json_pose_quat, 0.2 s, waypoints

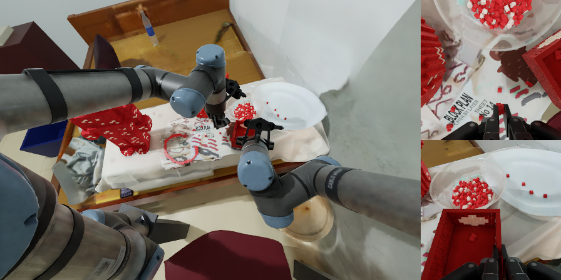R 442 24 69, 68 4 -74, 4 -100 -2, 7. L 467 180 74, -5 3 -100, -55 -83 0, 10. Camera 121 27 654, 42 25 -88, 27 -95 -14
{"right": {"position": [0.442, 0.024, 0.069], "rotation": [0.016, -0.931, -0.016, -0.363], "gripper": 0.007}, "left": {"position": [0.467, 0.180, 0.074], "rotation": [0.009, -0.957, 0.287, 0.029], "gripper": 0.010}}

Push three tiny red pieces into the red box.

{"right": {"position": [0.443, 0.024, 0.069], "gripper": 0.000}, "left": {"position": [0.465, 0.163, 0.088], "rotation": [0.014, -0.966, 0.250, 0.060], "gripper": 0.000}}
